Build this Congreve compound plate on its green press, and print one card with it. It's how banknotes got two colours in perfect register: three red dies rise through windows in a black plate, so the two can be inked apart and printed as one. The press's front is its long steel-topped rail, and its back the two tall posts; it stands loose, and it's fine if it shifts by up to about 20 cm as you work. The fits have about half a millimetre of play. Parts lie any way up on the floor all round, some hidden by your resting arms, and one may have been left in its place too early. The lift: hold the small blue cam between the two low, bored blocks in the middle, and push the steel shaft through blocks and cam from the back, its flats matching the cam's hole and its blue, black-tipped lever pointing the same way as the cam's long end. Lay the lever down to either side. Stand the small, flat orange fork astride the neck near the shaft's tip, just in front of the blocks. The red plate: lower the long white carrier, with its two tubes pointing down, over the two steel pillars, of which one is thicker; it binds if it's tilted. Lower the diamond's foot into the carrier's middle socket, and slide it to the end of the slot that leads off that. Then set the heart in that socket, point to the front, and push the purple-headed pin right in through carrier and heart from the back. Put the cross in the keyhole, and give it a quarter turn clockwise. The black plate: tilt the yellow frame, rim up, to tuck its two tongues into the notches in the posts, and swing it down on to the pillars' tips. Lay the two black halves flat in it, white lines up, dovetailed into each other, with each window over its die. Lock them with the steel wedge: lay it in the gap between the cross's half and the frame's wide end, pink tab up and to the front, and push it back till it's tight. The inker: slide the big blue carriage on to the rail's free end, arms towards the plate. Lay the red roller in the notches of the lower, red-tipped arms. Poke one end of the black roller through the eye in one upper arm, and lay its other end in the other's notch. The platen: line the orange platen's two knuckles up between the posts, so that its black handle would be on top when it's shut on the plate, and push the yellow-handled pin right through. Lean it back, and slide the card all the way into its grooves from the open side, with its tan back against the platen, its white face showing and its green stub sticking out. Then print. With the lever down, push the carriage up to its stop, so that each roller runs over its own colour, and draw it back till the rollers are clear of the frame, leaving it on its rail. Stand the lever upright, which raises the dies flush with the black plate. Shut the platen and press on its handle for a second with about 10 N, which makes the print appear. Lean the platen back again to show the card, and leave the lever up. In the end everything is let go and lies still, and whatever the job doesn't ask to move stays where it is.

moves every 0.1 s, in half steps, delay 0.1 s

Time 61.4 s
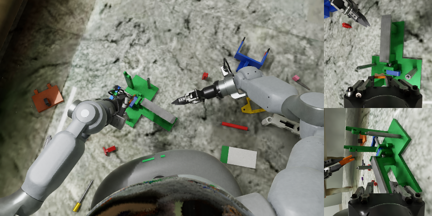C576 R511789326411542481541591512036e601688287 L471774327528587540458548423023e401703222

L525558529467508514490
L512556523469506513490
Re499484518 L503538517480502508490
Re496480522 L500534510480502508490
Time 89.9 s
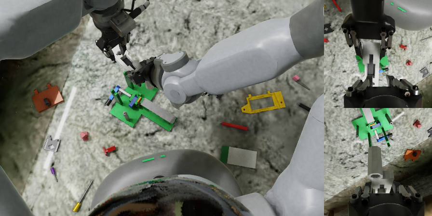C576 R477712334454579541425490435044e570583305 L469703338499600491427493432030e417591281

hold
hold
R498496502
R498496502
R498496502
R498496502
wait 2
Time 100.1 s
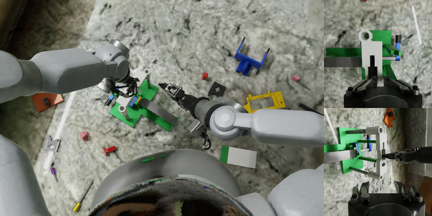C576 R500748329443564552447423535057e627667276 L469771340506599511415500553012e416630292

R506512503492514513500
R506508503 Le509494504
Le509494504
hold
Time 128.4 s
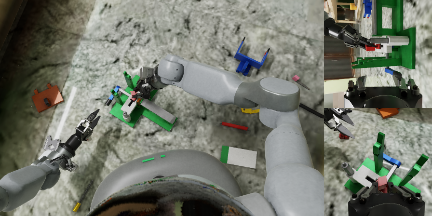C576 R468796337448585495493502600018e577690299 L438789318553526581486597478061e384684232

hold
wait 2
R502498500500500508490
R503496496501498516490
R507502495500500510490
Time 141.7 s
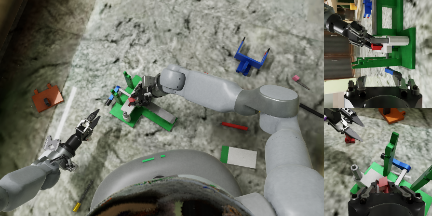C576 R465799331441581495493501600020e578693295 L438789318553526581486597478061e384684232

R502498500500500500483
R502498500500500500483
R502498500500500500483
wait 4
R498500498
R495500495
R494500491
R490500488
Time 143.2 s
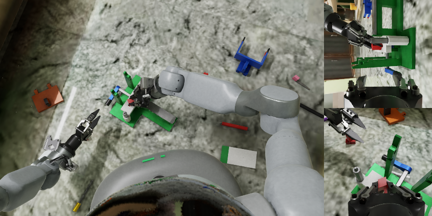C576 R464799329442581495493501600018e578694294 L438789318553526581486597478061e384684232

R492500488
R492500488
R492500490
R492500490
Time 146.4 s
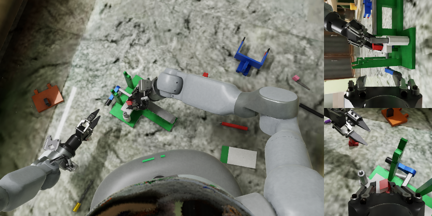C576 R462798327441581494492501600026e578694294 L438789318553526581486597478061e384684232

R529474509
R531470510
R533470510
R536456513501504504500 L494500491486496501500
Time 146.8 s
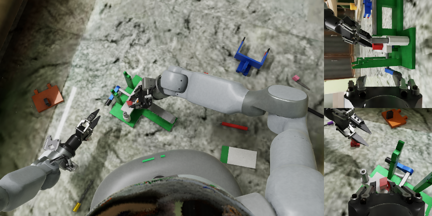C576 R466793327441581494492501600026e584692294 L438789318553526581486597478061e384683232

R540444514500506510500 L487498481469494502500
R555446520503508515500 L483492481469494502500
R569452525503508515500 L493490484475496501500
R573462524504508513500 L497496483477498502500
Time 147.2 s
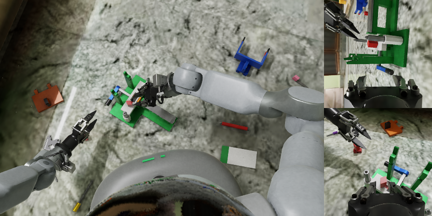C576 R472782327434575495494501600026e595688291 L434790315549542577485591460061e378674230

R576474528503508515500 L489496484477496502500
R582488528503508515500 L486498485475494501500
R588500529502508513500 L487498483477494502500
R588514531502510513500 L488498486479494504500
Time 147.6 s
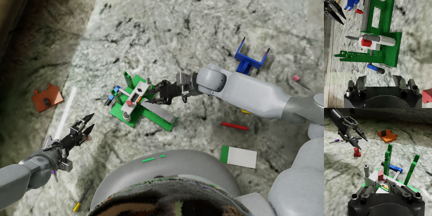C576 R484777329424566498497500600026e607685285 L432790311545555570485582445061e373667228

R588528531503510515500 L485502483477494504500
R586534528502508513500 L486500487477492504500
R580544529502508511500 L484500487477492504494
R569552531502510513500 L486502487479492506494
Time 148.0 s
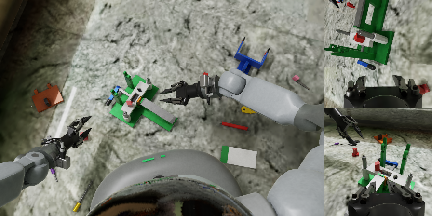C576 R497780331417555501500499600026e612685280 L429791308540568561486571431060e371661226

R565560522500508512500 L481502490480492507495
R551566520502508513500 L484502489479492504494
R540572524501508514500 L481504490479490506495
R532576516500508512500 L483504493480492507500
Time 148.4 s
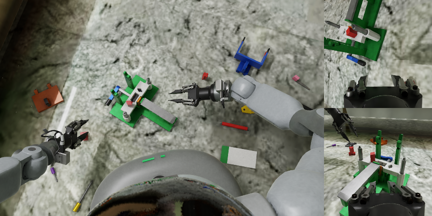C576 R506790333410544503503499600026e608690277 L425793305534579551488558419053e370658226

R523550519501508504500 L484506489476490508495
R515522515 L474512487470486511500e502500502
R512502514 L479512490470484511493e504506511
R512500512 L483514493472484511495
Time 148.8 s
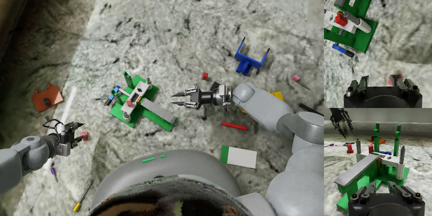C576 R508798334409540506506499600026e600697277 L421796301524590537492540409048e370657227

R510500512 L487516492472486511500
R510500512 L484516497471486513500
R510500512e500506490 L490510500484490509500
R510500512e500508490 L491510502486492508500
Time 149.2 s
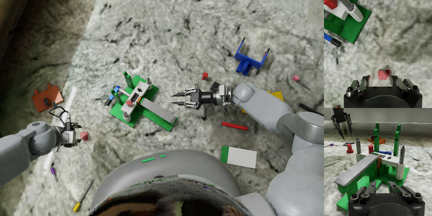C576 R509798334409541505506499600026e600697277 L418799299514597520499520402044e372659233

R509498516 L489514494482490509500
R508498514 L493514503484490509500
R510502512 L493508503491494506500
R510502512 L494508501491494506500
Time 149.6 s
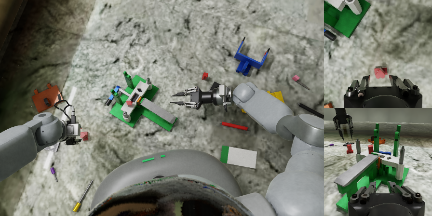C576 R508798334409540506506499600026e600698275 L417802298507599510504510401044e374662239

R510502512 L492510499488490508500
R510500512 L498512502486490510500
R510500512 L495512503486492510500
R510502512e500506492 L497506506493496505500
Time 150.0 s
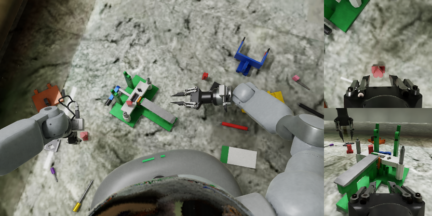C576 R508798334409540506506499600026e600698275 L416804298501600501510501400044e377664244

R512502512e500506492 L494502501
R510500514 L494500499
R512500512 L494500497
R512502510 L494500497
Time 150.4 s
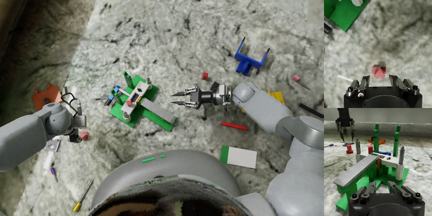C576 R508798334409540506506499600026e599699274 L417805298500600500511500401044e378665246

R512502510 L494500499
R512502510 L496500499
R512502510 L496500499
R512502510
R512502510
R512502510
R509502508
R505500505
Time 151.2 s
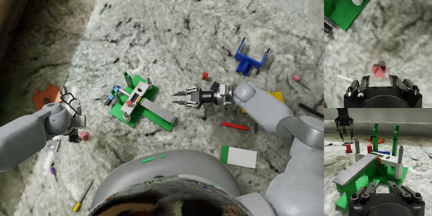C576 R509798335409541506507499600026e600699274 L416805298500600499511499401044e378665246

R503500505
R503500505
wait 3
L498520500
L498540500
L503548496
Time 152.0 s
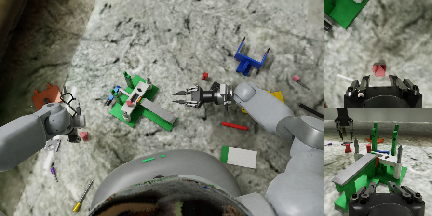C576 R510798335409541507507499600026e600699274 L415807298500600499511499401044e379666246

L502542498
L500528500502500500490
L502516500502500500490
L504510501500500498493
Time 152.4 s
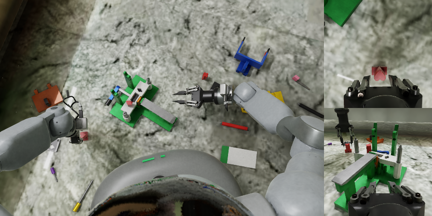C576 R510798336409541507507499600026e600699274 L415814298499600500511500401039e382670248

L506510503
L506506503500502500465
L506502501500502500466
L506502501500502500476
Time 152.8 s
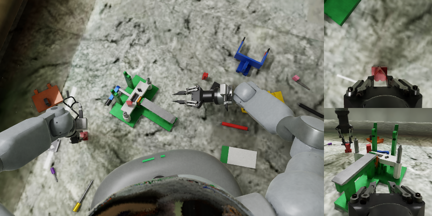C576 R510798336409541507507499600026e600699274 L415815298500600499511499401025e382671248

L506502501500500500476
L506502499500500500476
L506488501
L506476501
L504454503
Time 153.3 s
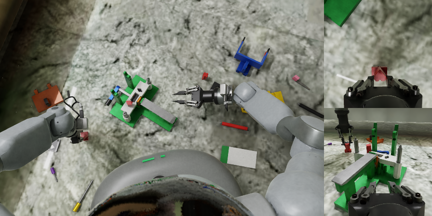C576 R510798336409541507507499600026e600699274 L415814298499600499512499401025e382670248

L502438500
L506458503
L508486501
L506500499
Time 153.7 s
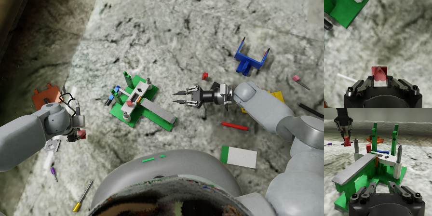C576 R510798336409541507507499600026e600699274 L415805298499600499512499401025e378665246

L504500499
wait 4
L513458507500512498490
L522416514500522498490
L540398536502524498490
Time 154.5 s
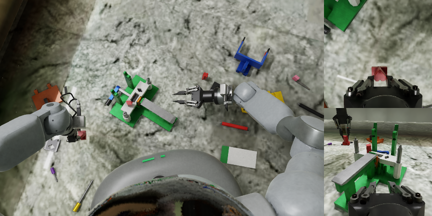C576 R510798336409541507507499600026e600699274 L416800298499600499506499400025e377663246

L556404539502522498490
L567416545500520498490
L572422552500520498490
L577432557502522498490e522494545
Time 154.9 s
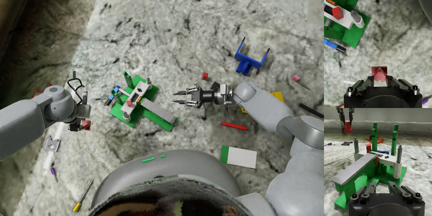C576 R510798336409541507507499600026e600699274 L426782306500600499491499400025e377655251

L576436561502520498490e528500548
L573452554500516498490
L563464553502516498490
L554474547502514500490
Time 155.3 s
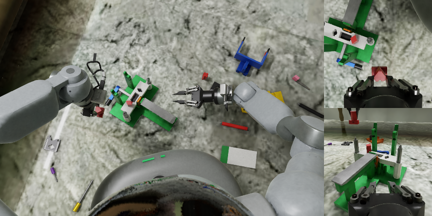C576 R510798336409541507507499600026e600699274 L441771316501600499478499402025e383654261

L556482547502514500490
L559488552502514498490
L558492549500514500490
L554506549500516500490
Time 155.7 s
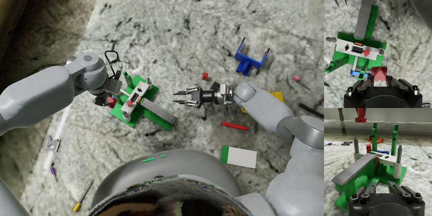C576 R510798336409541507507499600026e600699274 L453768325501600499468499405025e390654270

L554520549502516498490e552528538
L549528544500514500490e553534532
L543544532498514500490
L537556531500514498490
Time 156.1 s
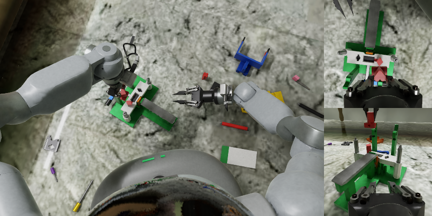C576 R510798336409541507507499600026e600699274 L464772333501600499457500410025e401659278

L524564523500512500490
L514540513500508500490
L508534510502504500490
L502538509502504500490
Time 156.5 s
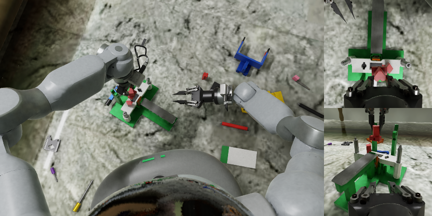C576 R510798336409541507507499600026e600699274 L468781337501600499451500413025e409664282

L508540501500506500490
L505530505500504500490
L503524505500504500490
L502522502
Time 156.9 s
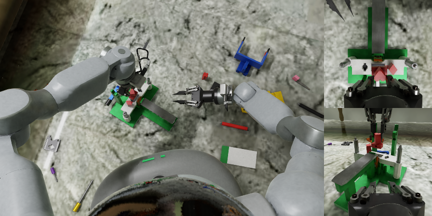C576 R510798336409541507507499600026e600699274 L469788338501600500448500415025e412667282

L502518500
L504516503500502500490
L504516501e507518493
L504516501500504498490e505520493
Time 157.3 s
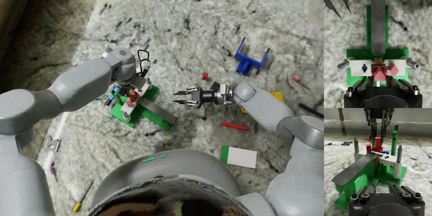C576 R510798336409541507507499600026e600699274 L469791338500600500447500415025e414669282

L504514499
L501506504
L504502503
L506500501
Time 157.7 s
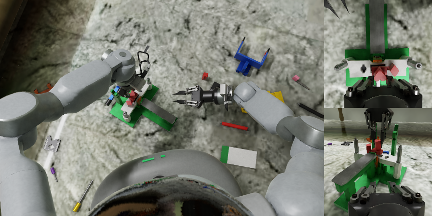C576 R510798336409541507507499600026e600699274 L469793338501600499446500416025e415671282

L506500501
L506500501
L506500501
L504500501
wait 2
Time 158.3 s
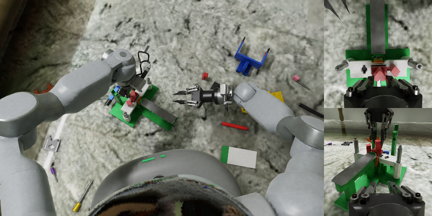C576 R510798336409541507507499600026e600699274 L469793338501600499445500416025e415671282

hold
L502502500
L502504500502498502490
L502506500
L500508500
L498508500
L496508499
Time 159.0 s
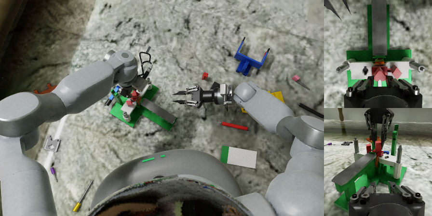C576 R510798336409541507507499600026e600699274 L470794338501600500446501416025e416672282

L498510500
L498512500
L496512499
L498512500
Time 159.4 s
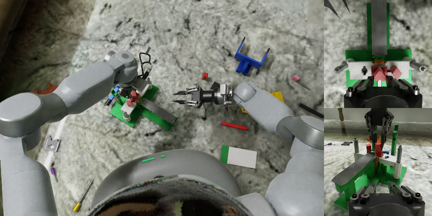C576 R510798336409541507507499600026e600699274 L470796338500600500446500416025e417673282

L500512500
L500512500
L500508500
hold
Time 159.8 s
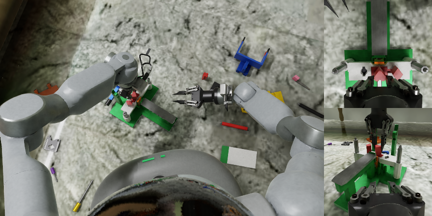C576 R510798336409541507507499600026e600699274 L470798338500600500446500416025e417674281

hold
hold
L500500500500500500514
L500500500500500500506
L500500500500500500505
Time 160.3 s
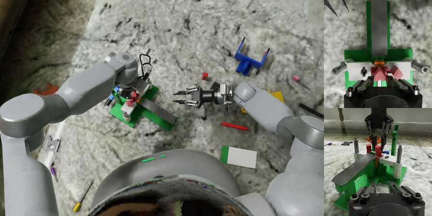C576 R510798336409541507507499600026e600699274 L470798338500600500446500416028e418674281

hold
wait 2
L498492500
L498484500
L496472499
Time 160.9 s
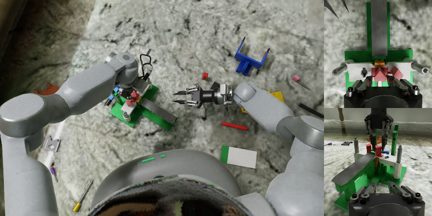C576 R510798336409541507507499600026e600699274 L470798338501600500446500416031e417673282

L496466501
L500460502
L500458502
R505490507500492490500 L487446493496506499500
